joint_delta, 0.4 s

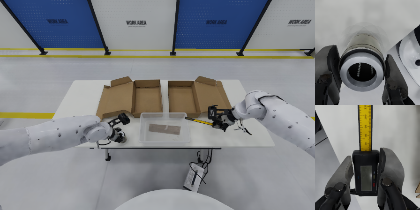R joints -10 -30 5 -83 -21 -49 54, 463 -295 128, 9 34 -94, 97 -26 0, 33. L joints -17 -37 48 -101 2 -1 -30, 415 254 63, 24 -24 -94, -72 -70 0, 56. Camera 132 30 772, 59 1 -81, 1 -100 -1

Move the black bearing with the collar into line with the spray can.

R473541507548439448422467 L498502500499499498500459
